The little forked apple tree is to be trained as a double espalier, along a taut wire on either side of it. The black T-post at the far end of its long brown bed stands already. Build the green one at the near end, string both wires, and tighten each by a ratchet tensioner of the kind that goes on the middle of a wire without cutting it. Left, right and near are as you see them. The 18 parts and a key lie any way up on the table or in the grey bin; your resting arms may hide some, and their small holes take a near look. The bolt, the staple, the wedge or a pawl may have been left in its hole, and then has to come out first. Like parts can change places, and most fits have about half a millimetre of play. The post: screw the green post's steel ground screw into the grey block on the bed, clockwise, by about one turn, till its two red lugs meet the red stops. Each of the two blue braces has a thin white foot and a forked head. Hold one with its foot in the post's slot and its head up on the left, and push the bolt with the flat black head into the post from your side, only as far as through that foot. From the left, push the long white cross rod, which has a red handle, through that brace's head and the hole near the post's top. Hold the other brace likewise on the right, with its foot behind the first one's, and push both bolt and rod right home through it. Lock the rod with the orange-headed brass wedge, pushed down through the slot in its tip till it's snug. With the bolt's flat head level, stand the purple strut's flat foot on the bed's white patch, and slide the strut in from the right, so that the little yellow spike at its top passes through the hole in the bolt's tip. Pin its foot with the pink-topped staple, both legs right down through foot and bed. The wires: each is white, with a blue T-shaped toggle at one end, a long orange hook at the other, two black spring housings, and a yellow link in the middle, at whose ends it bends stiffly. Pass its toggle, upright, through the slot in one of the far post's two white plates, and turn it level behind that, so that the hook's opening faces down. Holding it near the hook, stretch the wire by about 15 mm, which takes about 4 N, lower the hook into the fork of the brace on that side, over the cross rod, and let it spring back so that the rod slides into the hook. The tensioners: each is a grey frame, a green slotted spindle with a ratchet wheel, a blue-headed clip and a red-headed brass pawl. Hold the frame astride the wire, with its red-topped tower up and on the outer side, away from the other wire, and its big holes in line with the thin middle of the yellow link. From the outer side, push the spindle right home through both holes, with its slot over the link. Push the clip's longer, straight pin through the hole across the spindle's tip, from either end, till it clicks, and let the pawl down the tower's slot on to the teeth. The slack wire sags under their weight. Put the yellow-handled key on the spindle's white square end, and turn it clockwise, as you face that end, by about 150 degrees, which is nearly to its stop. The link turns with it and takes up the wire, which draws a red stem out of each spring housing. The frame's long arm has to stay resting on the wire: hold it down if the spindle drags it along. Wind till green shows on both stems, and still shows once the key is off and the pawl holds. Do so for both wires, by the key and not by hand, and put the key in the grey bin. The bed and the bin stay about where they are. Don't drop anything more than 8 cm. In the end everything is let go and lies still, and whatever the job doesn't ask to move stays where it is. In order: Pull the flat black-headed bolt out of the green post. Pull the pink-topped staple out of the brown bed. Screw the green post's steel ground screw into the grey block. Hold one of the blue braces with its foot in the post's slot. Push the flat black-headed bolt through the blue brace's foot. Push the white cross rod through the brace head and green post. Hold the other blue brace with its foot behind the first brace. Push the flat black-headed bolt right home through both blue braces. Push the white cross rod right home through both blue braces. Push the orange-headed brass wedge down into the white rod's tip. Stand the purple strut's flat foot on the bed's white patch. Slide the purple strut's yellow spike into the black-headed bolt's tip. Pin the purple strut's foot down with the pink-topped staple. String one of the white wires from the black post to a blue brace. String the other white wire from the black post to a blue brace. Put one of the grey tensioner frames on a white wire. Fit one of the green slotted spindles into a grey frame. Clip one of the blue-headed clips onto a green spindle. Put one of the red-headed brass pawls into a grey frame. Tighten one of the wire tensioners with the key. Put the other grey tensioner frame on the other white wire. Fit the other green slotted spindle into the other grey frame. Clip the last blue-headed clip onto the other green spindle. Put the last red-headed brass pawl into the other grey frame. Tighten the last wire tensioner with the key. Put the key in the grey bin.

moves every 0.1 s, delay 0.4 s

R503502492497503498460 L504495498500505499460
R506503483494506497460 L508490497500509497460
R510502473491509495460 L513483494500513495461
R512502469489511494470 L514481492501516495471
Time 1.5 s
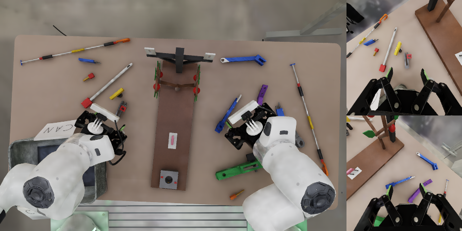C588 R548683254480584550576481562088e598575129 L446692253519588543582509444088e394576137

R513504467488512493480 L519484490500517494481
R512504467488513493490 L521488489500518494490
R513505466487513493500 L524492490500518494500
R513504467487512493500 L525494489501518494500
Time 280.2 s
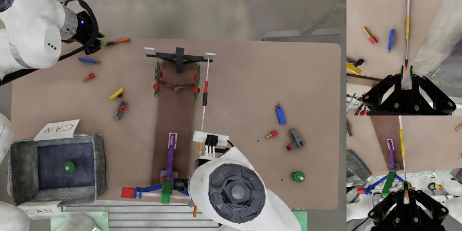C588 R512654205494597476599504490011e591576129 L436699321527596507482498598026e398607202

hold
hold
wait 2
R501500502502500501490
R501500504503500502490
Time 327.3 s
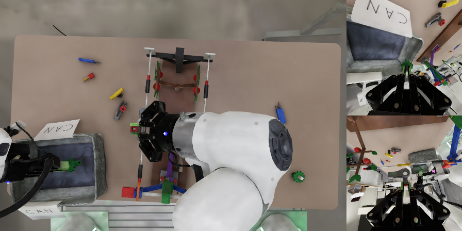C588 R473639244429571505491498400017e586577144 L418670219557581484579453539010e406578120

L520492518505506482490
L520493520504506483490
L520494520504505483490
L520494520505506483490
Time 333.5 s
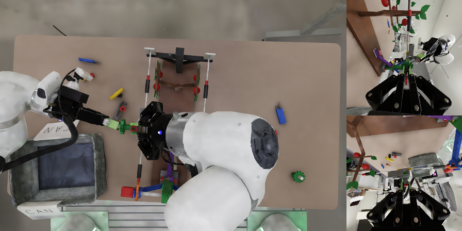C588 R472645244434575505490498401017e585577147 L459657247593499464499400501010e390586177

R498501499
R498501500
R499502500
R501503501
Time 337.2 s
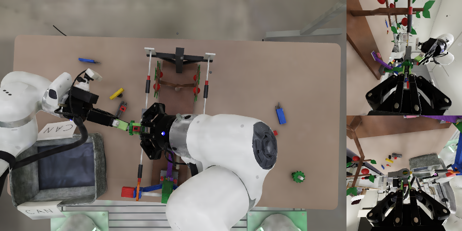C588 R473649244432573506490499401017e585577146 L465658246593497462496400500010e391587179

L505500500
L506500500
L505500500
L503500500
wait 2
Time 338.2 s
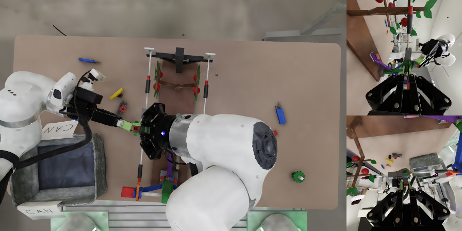C588 R473649244432573506490499401017e585577146 L468658246592497462496400500010e392587179

R501501499500500500506
R501502499
hold
hold
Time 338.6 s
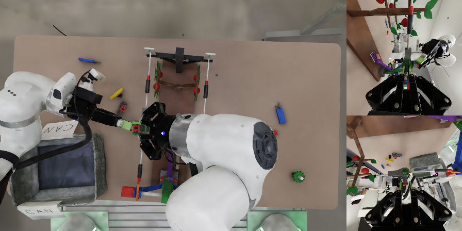C588 R472648244432573506489499401030e585577146 L468659246593497463497400500010e392587179

hold
hold
hold
hold
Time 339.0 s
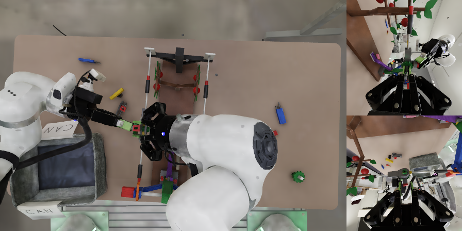C588 R473649244432573506490499401030e585577145 L468658246593497462497400500010e392587179

R504496500
R507491499
R509489498 L501500500
R508491498 L502500500499499500490
R507494499 L503500500
R506495499 L504500499
R504495499 L503500499
R502498499 L504500500
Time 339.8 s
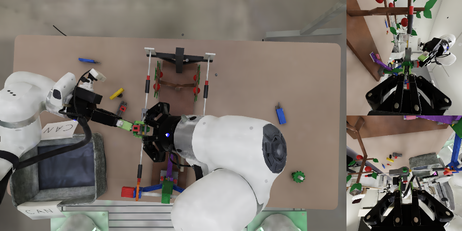C588 R476645244432573507489499401030e586577143 L468658246593497462496400500010e392587179

L506501500
L507501500
L507501500
L504500500
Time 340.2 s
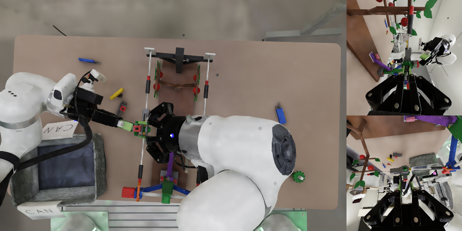C588 R477643243432573507489499401030e586576141 L468658245593496463496400501010e392587179

L502500500
L502500500
L502501501
L502501501
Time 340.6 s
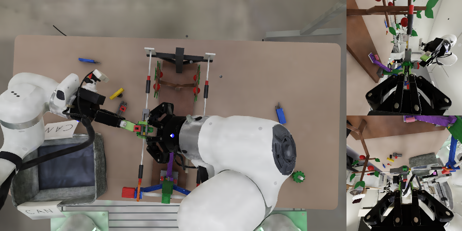C588 R477643243432573507489499401030e586576141 L470658245593496463496400501010e393587178

hold
hold
hold
hold
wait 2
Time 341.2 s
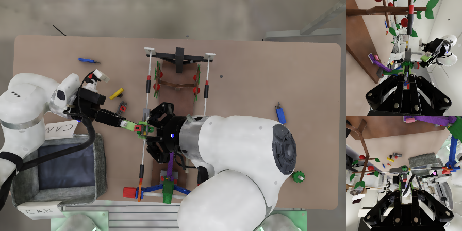C588 R477643243432573506489499401030e586576140 L471658245593496463497400501010e393587178

R504497500500500500507
R508494499501499500507
R520495499504494497500
R530499497507490494500
R537505499508489492500
R537506499509488492500
R525505499506492495500
R525505499506492495500
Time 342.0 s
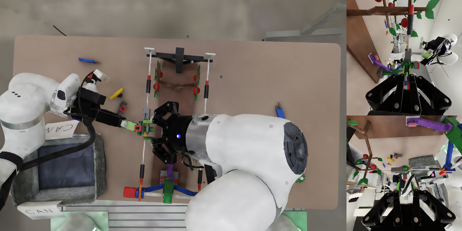C588 R484642243434575505498505400037e586576138 L471658245593496463497400501010e393587178

R530507499508489493500
R527506499506492494500
R526504499506492495500
R529507499508489494500
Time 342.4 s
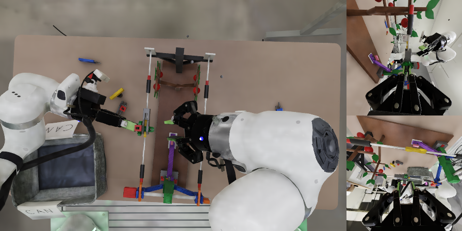C588 R496644243440580504514515402037e587576133 L471658245593496463497400501010e393587178

R527506499506493494500
R526504498506492495500
R529507498508489493500
R527507500506492494500
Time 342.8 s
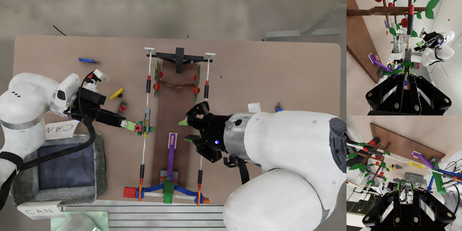C588 R508646242448585504530523407037e588576130 L471658245593496463497400501010e393587178

R525506500506492495500
R528508499508489493500
R527508499506492494500
R525508499506492495500
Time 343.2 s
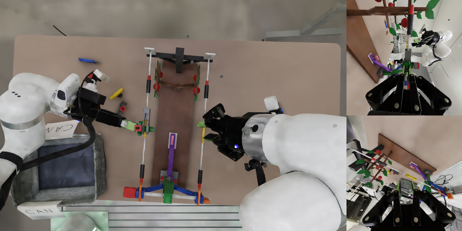C588 R520648242454589505543527414037e589576126 L471658245593496463497400501010e393587178

R528511500508489494500
R526510500507493495500
R524511499507492495500
R526512500508489493500
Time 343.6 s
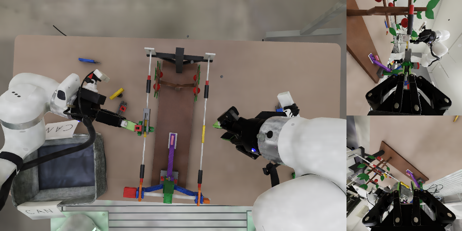C588 R529651242460591507557531424037e589577122 L471658245593496463497400501010e393587178

R525512501506493494500
R523512500507492495500
R525514500509489494500
R523514499507492495500
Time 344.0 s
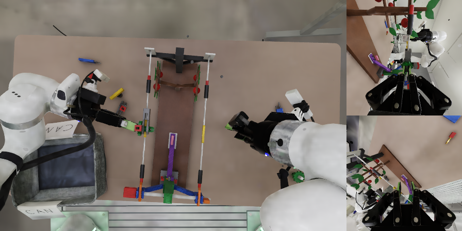C588 R540656241467594511571532437037e589577118 L471658245593496463497400501010e393587178

R522515500507492495500
R524516501508489493500
R523515500507492495500
R522515499507492495500
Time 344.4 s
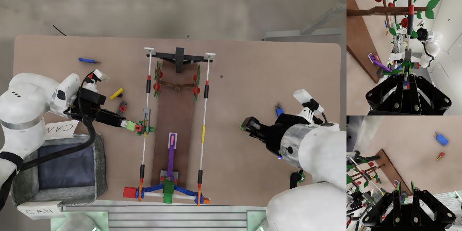C588 R550662241473595516580532449037e590578115 L471658245593496463497400501010e393587178

R523515500508489494500
R521516499506492495500
R521516500507492495500
R523515501509489494500
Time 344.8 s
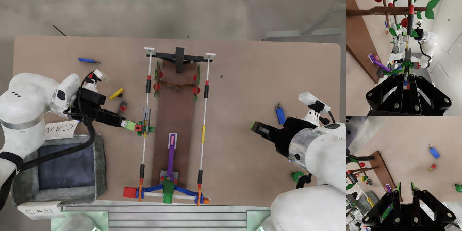C588 R559667241477595522589529465037e591578112 L471658245593497463497400501010e393587178

R521515500507492495500
R521516499507492495500
R522515502509489494500
R522515500507492495500
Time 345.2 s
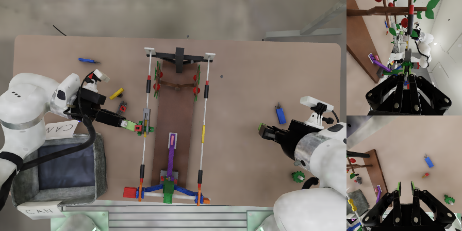C588 R569674241483594528595523481037e592579111 L471658245593497463497400501010e393587178

R522516499507492495500
R522515502508489494500
R520516500507492495500
R519517501506492495500
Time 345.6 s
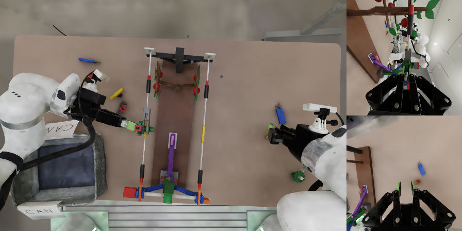C588 R578682241486592535598517495037e594579110 L471658245593496463497400501010e393587178

R516514503507490495500
R520517502507492496500
R515516502505494497500
R506511504504495497500
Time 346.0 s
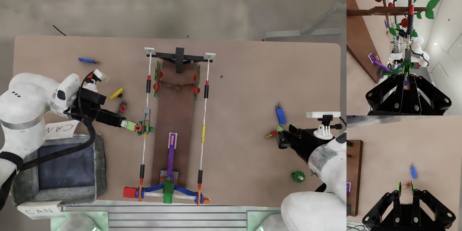C588 R586687241488590542599508511037e597578112 L471658245593496463497400501010e393587178

R505509504503496498500
R506509503503497499500
R505507502502498499500
R502503502
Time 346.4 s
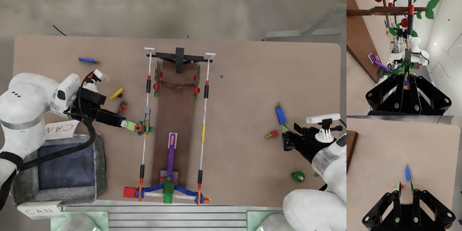C588 R592693242489588547598502521037e601577117 L471658245593496463497400501010e393587178

R499503502
R498504503
R498507504
R499506505
